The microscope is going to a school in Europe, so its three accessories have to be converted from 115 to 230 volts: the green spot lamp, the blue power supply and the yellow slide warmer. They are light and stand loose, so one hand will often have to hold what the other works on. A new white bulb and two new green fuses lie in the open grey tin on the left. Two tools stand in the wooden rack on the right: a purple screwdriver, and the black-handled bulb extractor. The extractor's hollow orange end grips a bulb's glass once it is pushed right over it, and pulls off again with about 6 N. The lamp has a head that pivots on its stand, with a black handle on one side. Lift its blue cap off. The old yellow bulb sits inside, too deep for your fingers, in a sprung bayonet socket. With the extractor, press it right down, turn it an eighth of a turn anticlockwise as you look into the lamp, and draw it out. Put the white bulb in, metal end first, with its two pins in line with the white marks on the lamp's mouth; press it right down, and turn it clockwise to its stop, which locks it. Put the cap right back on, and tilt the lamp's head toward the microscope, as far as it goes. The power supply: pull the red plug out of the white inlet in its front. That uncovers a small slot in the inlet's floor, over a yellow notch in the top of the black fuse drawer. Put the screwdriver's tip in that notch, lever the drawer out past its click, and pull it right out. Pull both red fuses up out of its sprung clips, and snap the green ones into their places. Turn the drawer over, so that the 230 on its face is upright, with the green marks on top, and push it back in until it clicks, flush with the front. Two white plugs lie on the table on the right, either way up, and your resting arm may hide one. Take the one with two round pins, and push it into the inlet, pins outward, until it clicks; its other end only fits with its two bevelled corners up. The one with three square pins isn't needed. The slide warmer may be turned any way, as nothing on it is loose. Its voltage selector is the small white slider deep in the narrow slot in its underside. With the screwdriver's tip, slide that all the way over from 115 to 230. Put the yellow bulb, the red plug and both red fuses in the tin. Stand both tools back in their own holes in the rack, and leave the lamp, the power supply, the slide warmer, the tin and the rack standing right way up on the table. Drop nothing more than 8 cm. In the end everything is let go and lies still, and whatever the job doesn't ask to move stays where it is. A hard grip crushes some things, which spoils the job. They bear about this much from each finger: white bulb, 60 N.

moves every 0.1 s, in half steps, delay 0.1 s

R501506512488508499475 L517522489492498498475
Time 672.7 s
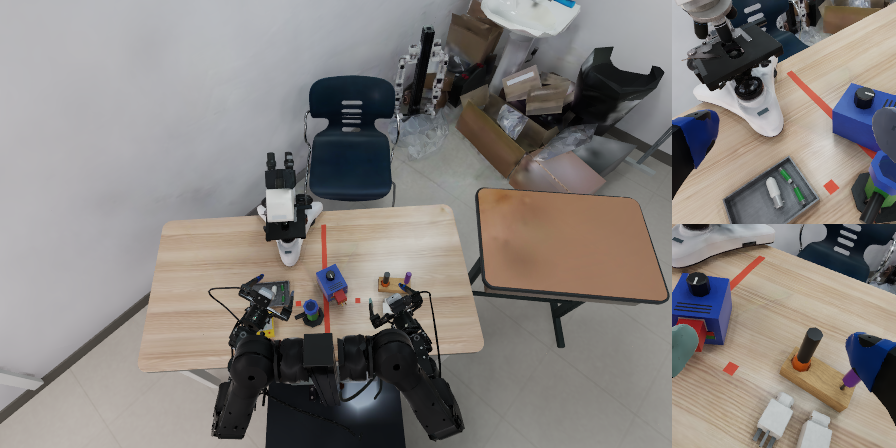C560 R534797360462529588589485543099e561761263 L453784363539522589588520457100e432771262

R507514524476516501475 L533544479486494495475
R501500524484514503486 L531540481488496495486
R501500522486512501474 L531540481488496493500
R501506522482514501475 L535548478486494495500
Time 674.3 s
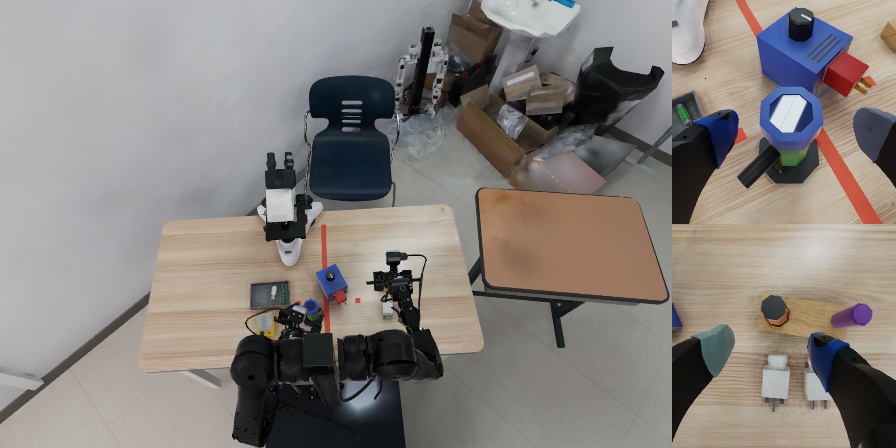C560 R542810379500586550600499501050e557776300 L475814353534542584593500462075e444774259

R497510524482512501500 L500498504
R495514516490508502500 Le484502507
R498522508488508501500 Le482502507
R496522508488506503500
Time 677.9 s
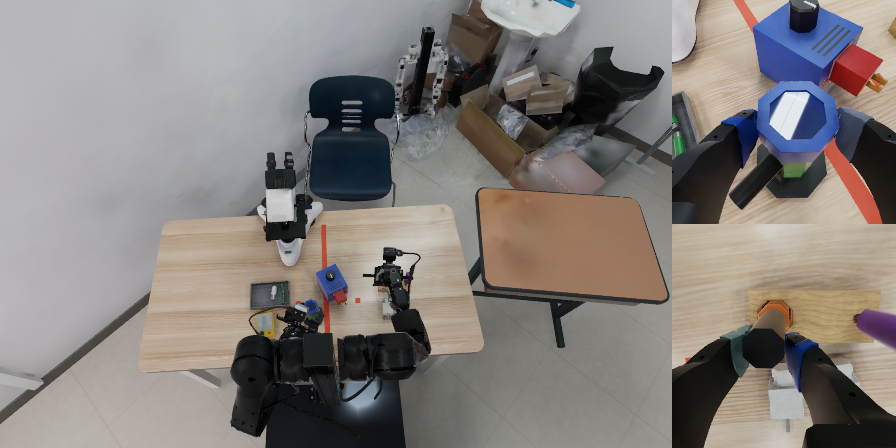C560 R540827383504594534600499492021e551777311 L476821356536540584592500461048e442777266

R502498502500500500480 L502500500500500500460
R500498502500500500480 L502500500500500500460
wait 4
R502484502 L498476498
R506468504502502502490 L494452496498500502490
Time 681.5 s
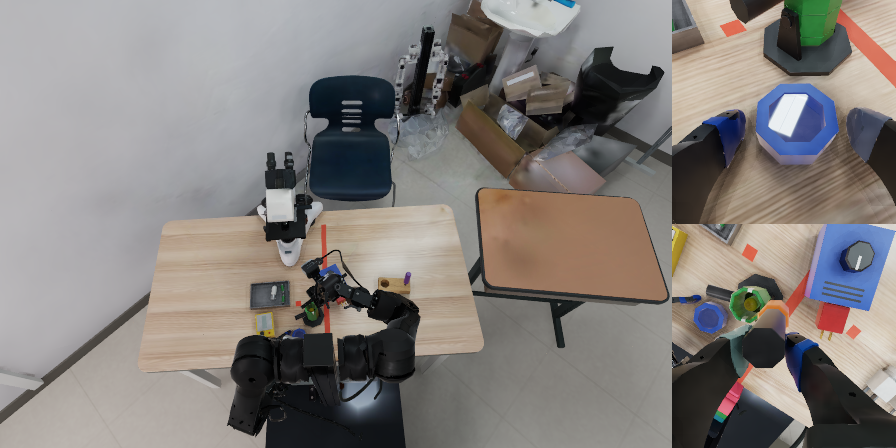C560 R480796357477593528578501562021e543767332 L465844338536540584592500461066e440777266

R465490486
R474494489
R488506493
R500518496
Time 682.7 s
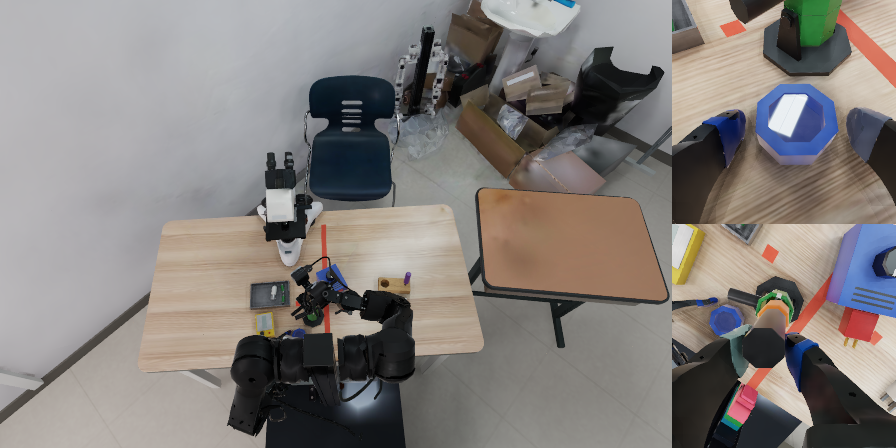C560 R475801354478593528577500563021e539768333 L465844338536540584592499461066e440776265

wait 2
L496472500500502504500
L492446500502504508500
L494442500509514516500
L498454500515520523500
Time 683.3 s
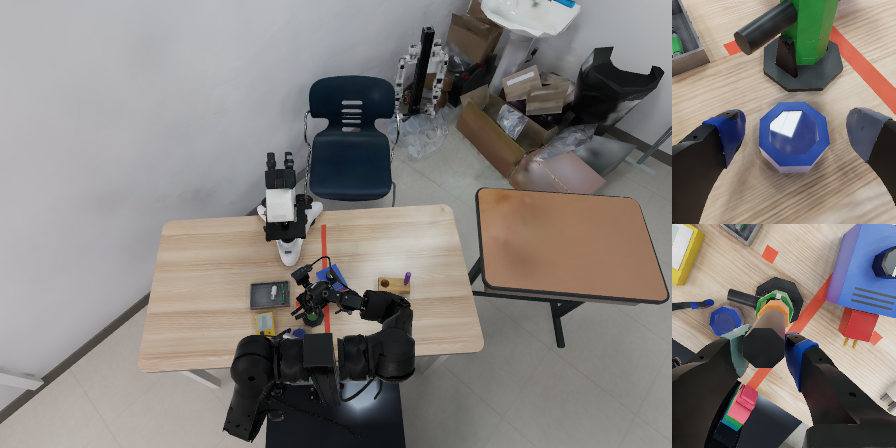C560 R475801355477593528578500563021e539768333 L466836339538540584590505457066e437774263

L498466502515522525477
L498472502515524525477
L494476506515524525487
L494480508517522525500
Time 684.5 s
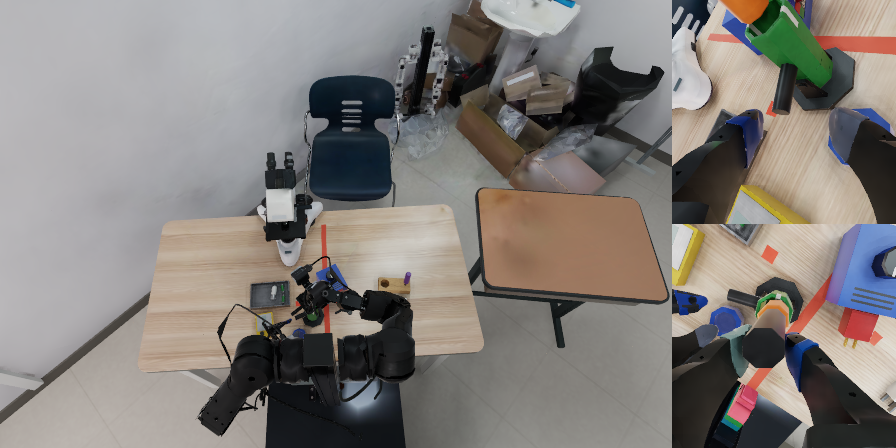C560 R475801355477593528578500563021e539768333 L463827342557539573542562434043e422769268

L493504516511518519500
L497506520509510514500
L503506516508508510500
L501504514504504506500
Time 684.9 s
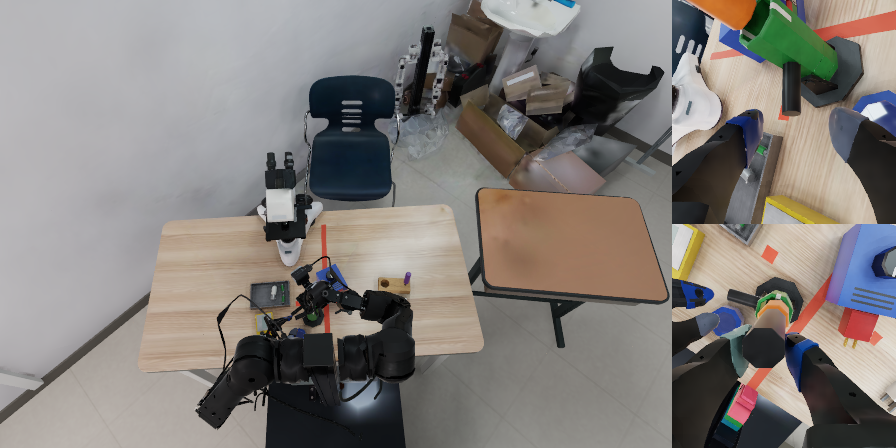C560 R475801355477593528578500563021e539768333 L463828345560540569528570434043e420770271

L503506512
L505506512
L508508510
L504506508
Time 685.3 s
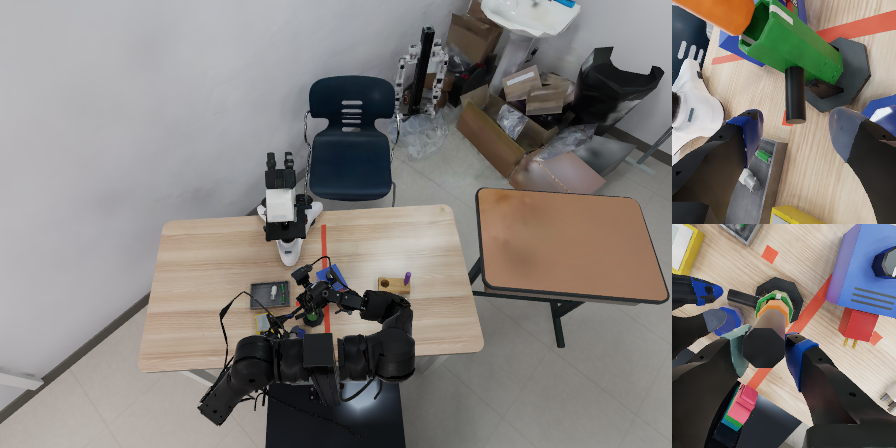C560 R475801355477593528578500563021e539768333 L464829347561540569527571435043e421771273

L502504504
L498502504
L498502502
hold
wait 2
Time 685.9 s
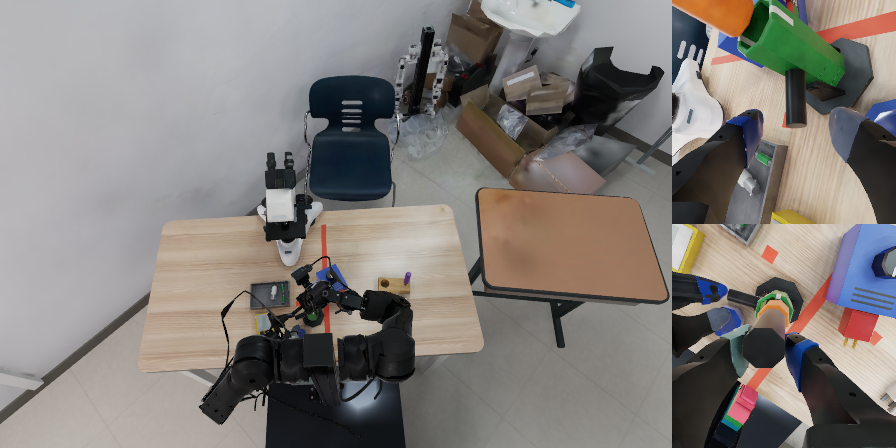C560 R475801355477593528578500563021e539768333 L464829347560540569527571435043e422772273

hold
L506506508
L513510515
L513506515
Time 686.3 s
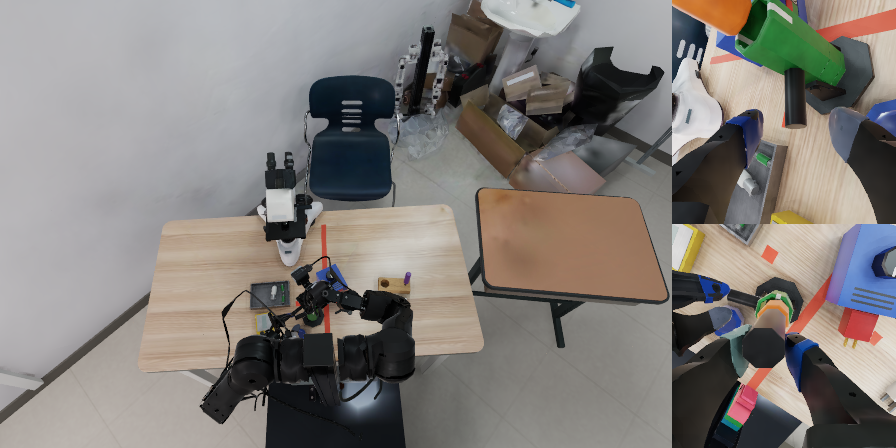C560 R475801355477593528578500563021e539768333 L465830349560540569527571435043e422772274

L510506510
L508506508502500500500
L510506510
L510506510
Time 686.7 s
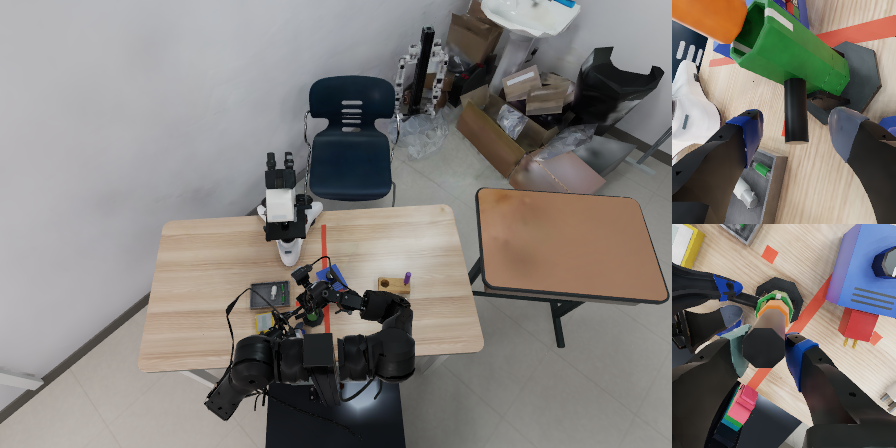C560 R475801355477593528578500563021e539768333 L467831351560540569527571435043e424774276

L508504508
L506504506
L504502504
L502500504500500500460
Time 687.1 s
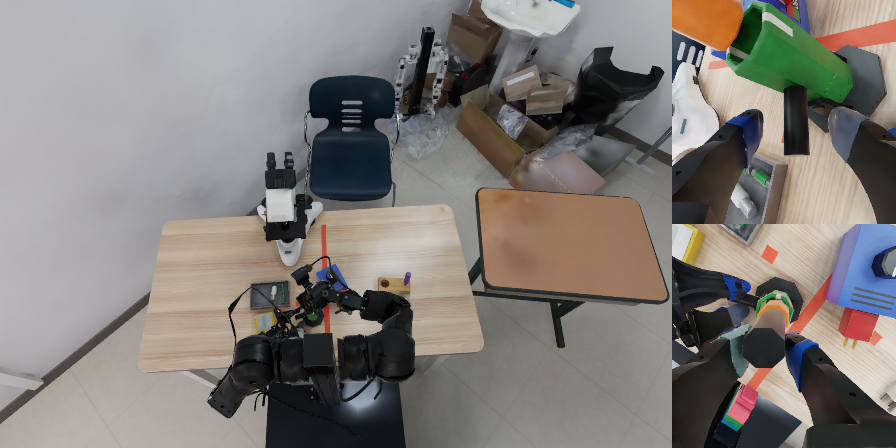C560 R475801355477593528578500563021e539768333 L469832352560540569527572436043e425776277

L500500500500500500460
L500500500500500500473
L500500500500500500486
L500500500500500500486
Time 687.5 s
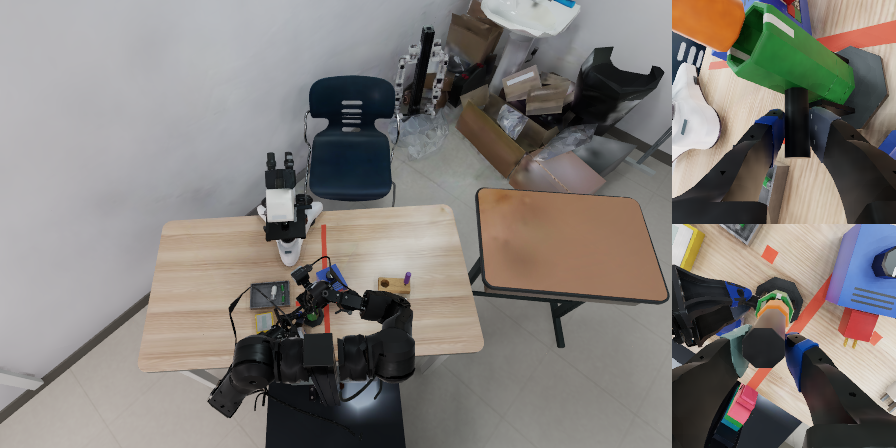C560 R475801355477593528578500563021e539768333 L469832352560540569527572436015e425776277

L500500500500500500486
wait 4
R498502496
R494506494
R496510494
R502514498
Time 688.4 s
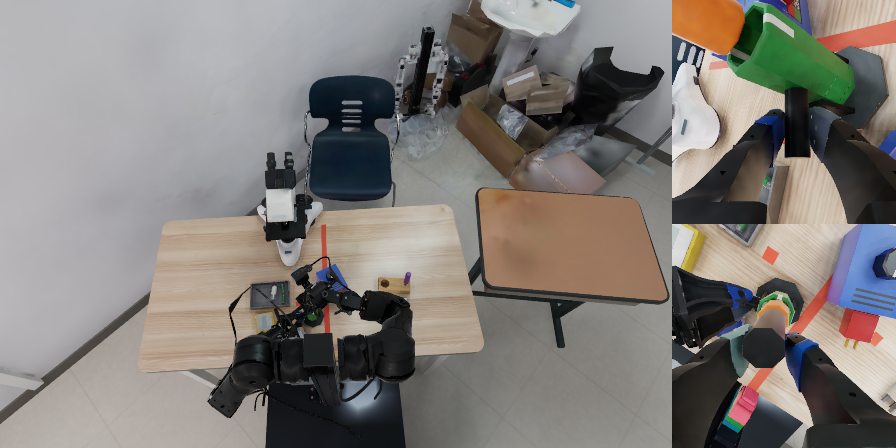C560 R475801354477593528578500563021e539769332 L469832352560540569527572436015e425776277

R504512500
R504514500e497516484
R504516498e497518480
R502518496
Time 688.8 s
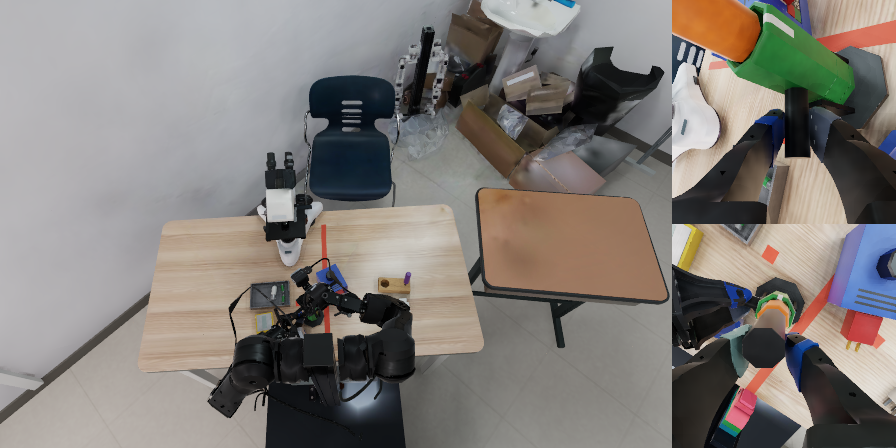C560 R476804354478593528577500563021e539770330 L469832352560540569527572436015e425776277

R498516500
R500510500
hold
hold
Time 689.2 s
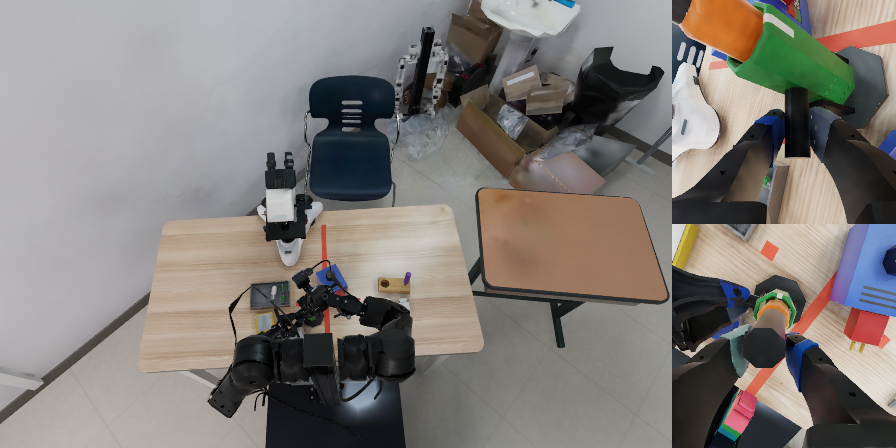C560 R475806354478593528578500563021e539772328 L469832352560540569527572436015e425776277

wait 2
R498506500
R496510500
R496512500
R496514500
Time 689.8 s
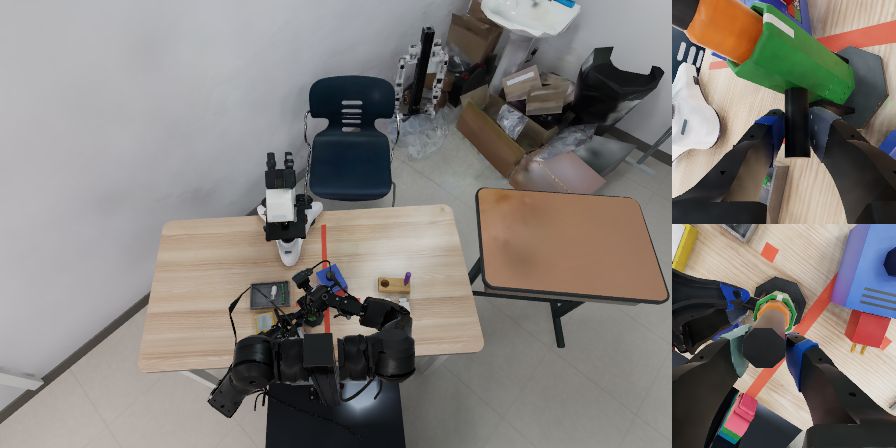C560 R475807354477593528578500563021e539772328 L469832352560540569527572436015e425776277

R498516498498498500490
R500516498
R502514498e495514482
R502516500e495514480
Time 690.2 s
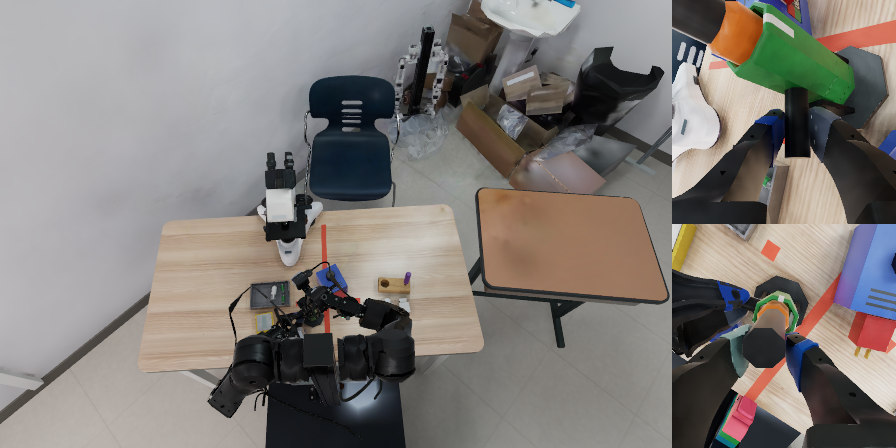C560 R475810354477593527577500564021e539773326 L469832352560540569527572436015e425776277

R502516498
R502514498498502498490
R504516496
R504516494496500498490
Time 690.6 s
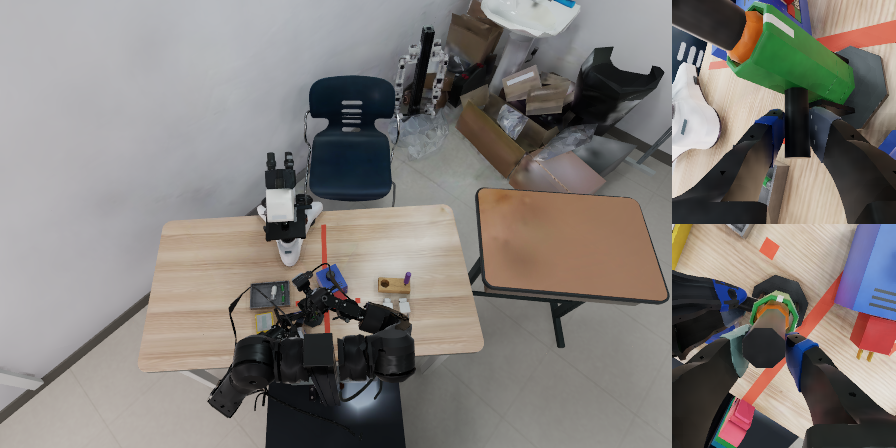C560 R475812354477593528577500564021e539775324 L468832352560540569527572436015e425776277

R506520494
R506522492494502498490
R506520490494502496490
R506514492494500496490e497508488
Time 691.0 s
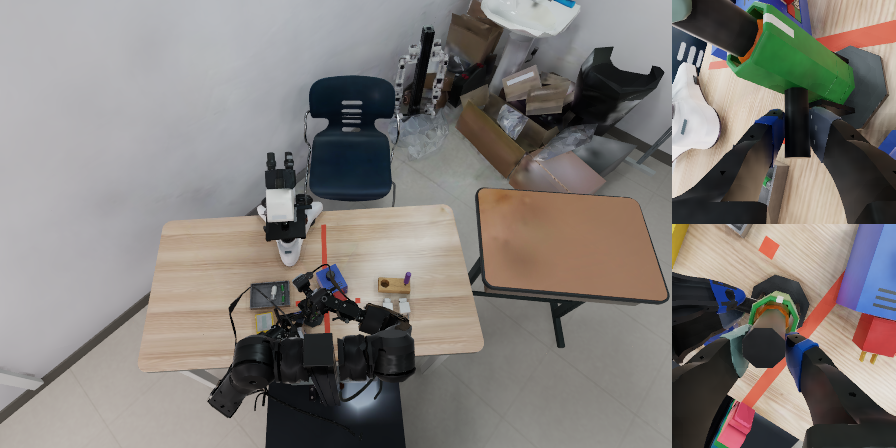C560 R475814354477593527578500563021e538776323 L468832352560540569527572436015e425776277

R504510492e497508488
R506510492
R506510492
R506510492
